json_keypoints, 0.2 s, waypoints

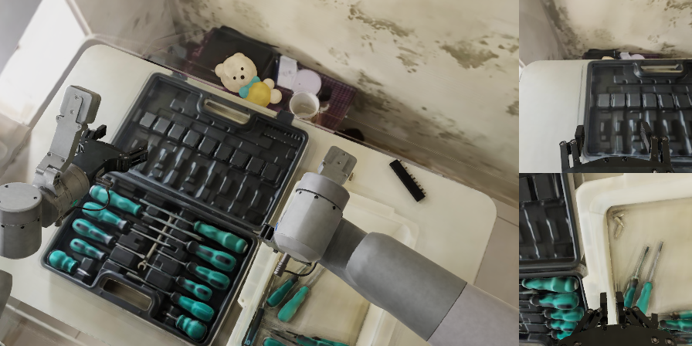R 332 -89 92, 7 9 -99, -27 -96 -11, 11. L 450 207 108, 77 -15 -62, -17 -99 2, 70. Camera 132 -94 953, 34 7 -94, 21 -98 0
{"right": {"points": [323.2, -100.3, 211.3, 336.2, -74.4, 93.9, 328.1, -103.6, 90.5]}, "left": {"points": [357.5, 225.0, 181.9, 442.5, 162.9, 108.7, 457.8, 252.0, 106.8]}}

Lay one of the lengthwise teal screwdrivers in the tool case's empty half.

{"right": {"points": [312.0, -139.8, 195.7, 320.5, -120.5, 76.4, 307.7, -150.9, 75.2]}}
